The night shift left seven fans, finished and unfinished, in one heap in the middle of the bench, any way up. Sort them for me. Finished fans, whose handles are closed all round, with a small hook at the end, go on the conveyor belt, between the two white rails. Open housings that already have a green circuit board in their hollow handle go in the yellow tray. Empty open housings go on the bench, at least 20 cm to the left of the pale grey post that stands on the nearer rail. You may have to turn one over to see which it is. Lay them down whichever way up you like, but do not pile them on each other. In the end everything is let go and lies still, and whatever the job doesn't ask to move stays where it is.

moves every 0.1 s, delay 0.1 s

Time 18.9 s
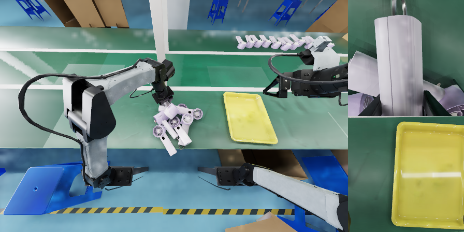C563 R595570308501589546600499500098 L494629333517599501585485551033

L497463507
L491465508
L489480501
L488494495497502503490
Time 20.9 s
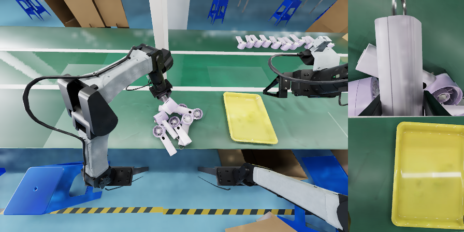C563 R595570308501589546600499500098 L492619334516599500585486551033

L496489503503501498490
L491481504504500498490
L480477507506498497490
L469474510509496496490
L461474514513492495490
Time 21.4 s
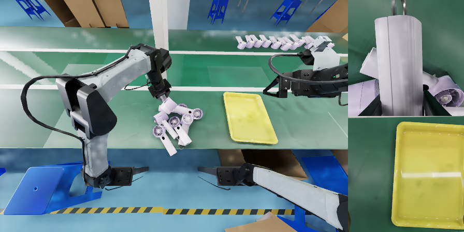C563 R595570308501589546600499500098 L489619335516599500585487551033

L461473520517490494490
L465476526521487493490
L468481531524485493490
L469484535525484493490
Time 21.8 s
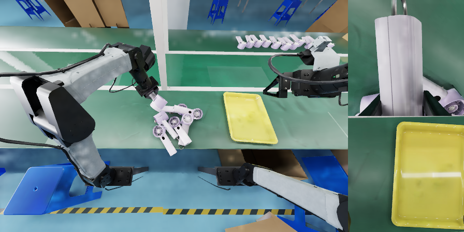C563 R595570308501589546600499500098 L475617337518598509578480559033

L469483540527482492490
L470481545528481492490
L470479547529480492490
L472478550529480492490
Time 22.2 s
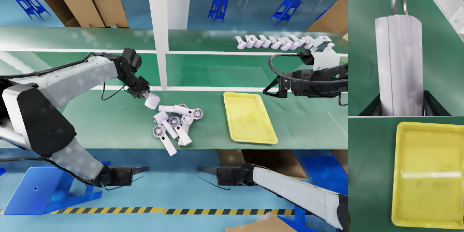C563 R595570308501589546600499500098 L463620344519594527566468568033

L473477552529480493490
L474479553529480493490
L475481553528481493490
L476484552527481493490
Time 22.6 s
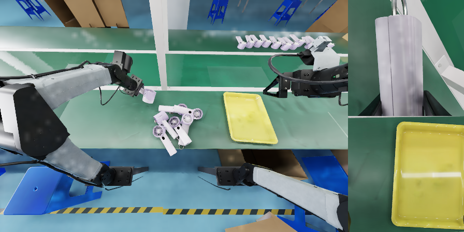C563 R595570308501589546600499500098 L454622354516588545551453572033

L477487553526481494490
L478490555526480494490
L478495555525479494490
L478493556526479494490
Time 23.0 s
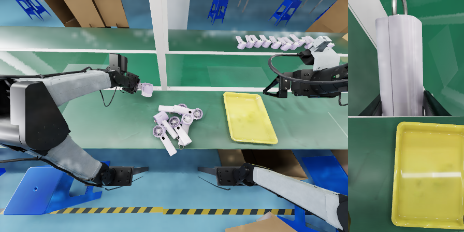C563 R595570308501589546600499500098 L448624366511578562537439570033

L478488557527479494490
L480481559529479494490
L482475560530479493490
L484472562529481494490
